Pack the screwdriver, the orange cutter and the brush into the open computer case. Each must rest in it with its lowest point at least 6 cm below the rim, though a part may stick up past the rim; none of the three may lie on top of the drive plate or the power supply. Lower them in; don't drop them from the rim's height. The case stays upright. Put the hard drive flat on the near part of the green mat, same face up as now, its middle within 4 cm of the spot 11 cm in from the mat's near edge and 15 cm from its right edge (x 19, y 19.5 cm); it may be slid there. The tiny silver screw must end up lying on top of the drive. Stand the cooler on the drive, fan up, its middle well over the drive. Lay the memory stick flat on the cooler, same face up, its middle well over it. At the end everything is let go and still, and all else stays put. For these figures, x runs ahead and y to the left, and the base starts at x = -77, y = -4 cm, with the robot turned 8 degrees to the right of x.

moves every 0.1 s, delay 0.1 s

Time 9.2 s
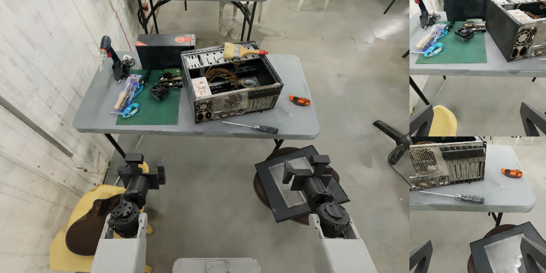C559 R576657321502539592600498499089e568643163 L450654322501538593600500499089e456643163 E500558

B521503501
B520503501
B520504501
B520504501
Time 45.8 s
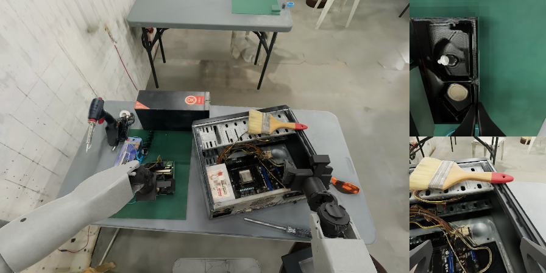C558 R578656322503539592600498498089e569641163 L445705307500600502505502400003e380612230 E500558

L488496476
L491496480e492493483
L493495482e494494483
L495497483
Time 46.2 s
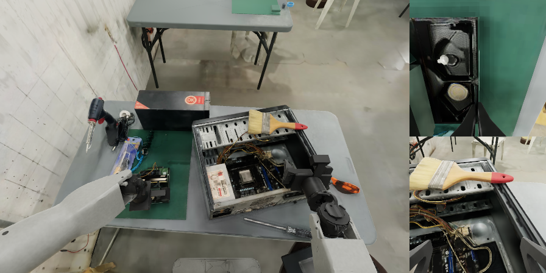C558 R578656322503539592600498498089e569641163 L442704300500600501506501400003e376608224 E500558

L496497485
L497496490
L498498494
L500501496
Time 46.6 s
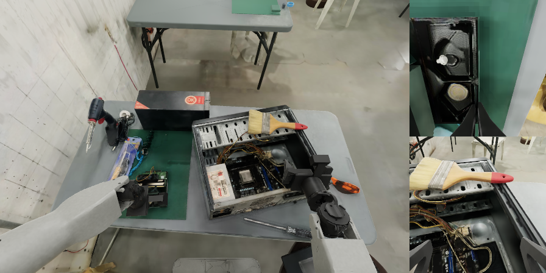C558 R578656322503539592600498498089e569641163 L440705296499600502506502400003e374607220 E500558

L500503497
L500505496
L500503496e504505494
L499502497499499500517e504504494
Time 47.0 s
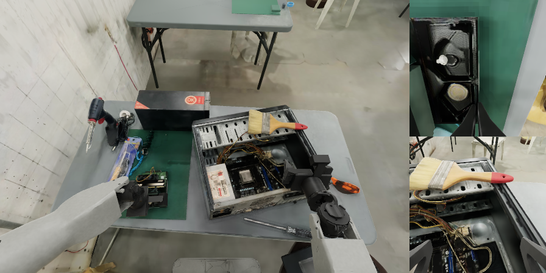C558 R578656322503539592600498498089e569641163 L440705296499600502505502400003e375608220 E500558

L500503495499499500517
L499502496499500500514
hold
hold
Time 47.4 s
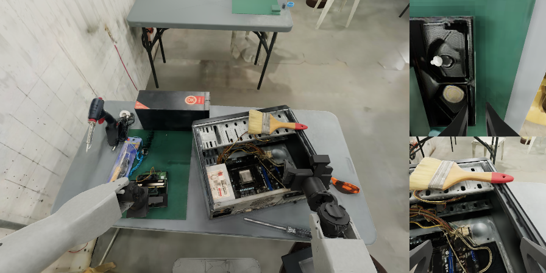C558 R578656322503539592600498498089e570641163 L440706295499600501506501400018e375609219 E500558

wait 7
R502499492496494497464 L500485499
R503500484492488494464 L500471498
R508500481491488493477 L498461497
R508501482492489493500 L496455499
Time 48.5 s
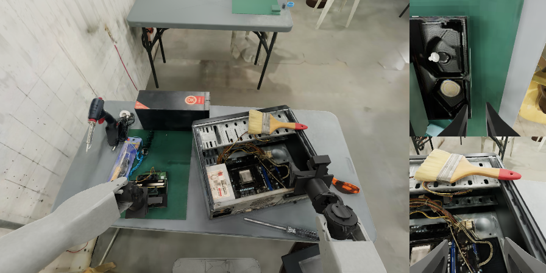C558 R578656319495544589599494508053e577640162 L440702294500600500506500400018e374606218 E500558

R503500484493489494500 L495456498
R501500490496493496500 L497471498e492486495
R503500490496494496500 L492475494e490483490
R504500487494492496500 L487474486
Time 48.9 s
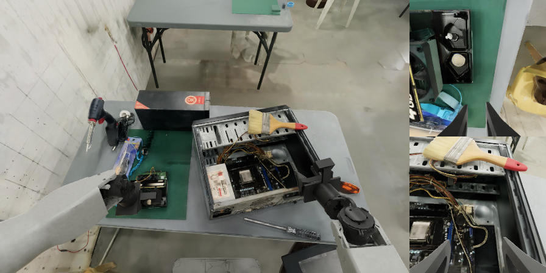C558 R580656314488552585597488521052e591636159 L437688294499600501506501400018e368597217 E500558

R504500484493490495500 L483472477
R505500490495493495500 L484477488
R503500489495493496500 L483478491
R502500487494491496500 L484475487
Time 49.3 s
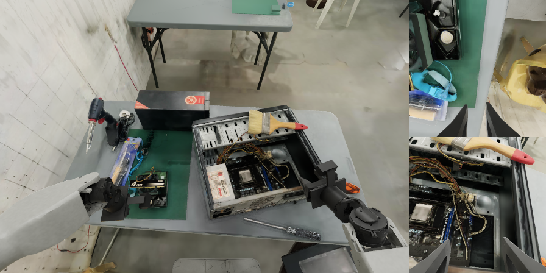C558 R582657309483559579594485532052e602632158 L431680288499600500507500400018e362586214 E500558

R503500484493489495500 L481472480
R508501481491487492500 L476475482
R507501478490485492500 L480478486
R507501476489484491500 L491486490
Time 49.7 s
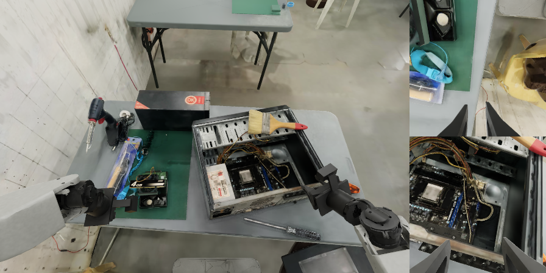C558 R582657303476568569587483547052e615626159 L424672283500600500507501400018e357570213 E500558

R508501476489484491500 L497492496
R507501475489484491500 L503496501
R507501475489483491500 L505497500
R507501475488483491500e550458519 L505496501
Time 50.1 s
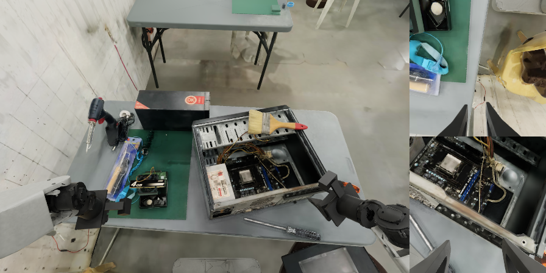C558 R584658294470579553573483566052e634614162 L421670281498600500507500400018e355563213 E500558

R508501475488483490500e547458522 L504496501
R508502476489483490500e544458526 L503497501
R507503477489482490500e540459529 L501497501
R507505478488482490500 L501498500
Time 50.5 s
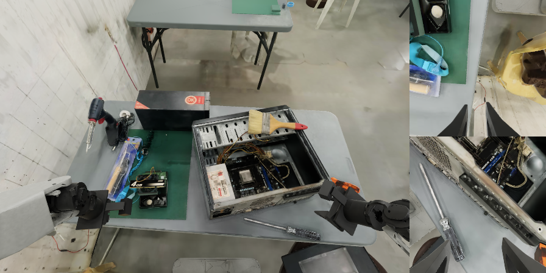C558 R586659285470589534556487582052e650601170 L422669281499600500506500400018e355563213 E500558

R507506481489483490500
R507508482488483491500
R507509485488482491500
R509516486492487493500
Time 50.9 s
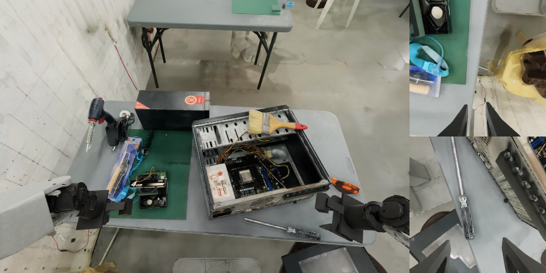C558 R587663276474596513536497593052e661589181 L422669281499600500506500400018e355563213 E500558

R511519489496491494500
R508528491498496497500e497506499
R503535491e490518492
R501537496
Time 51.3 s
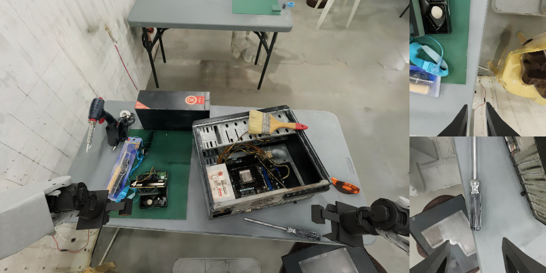C558 R590672271480598504524501597052e665584188 L422669281499600500506500400018e355563213 E500558

R502521502
R502519505
R502521505
R501523504
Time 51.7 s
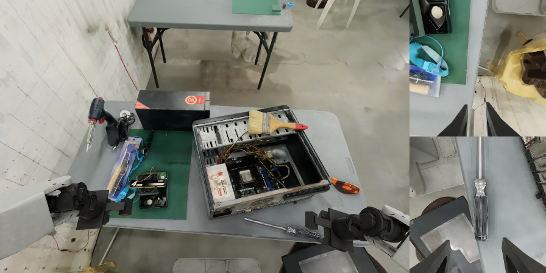C558 R590683270479598504525501597052e662591186 L422669281499600500506500400018e355563213 E500558

R501519504
R500514504
R501509504
R501508503
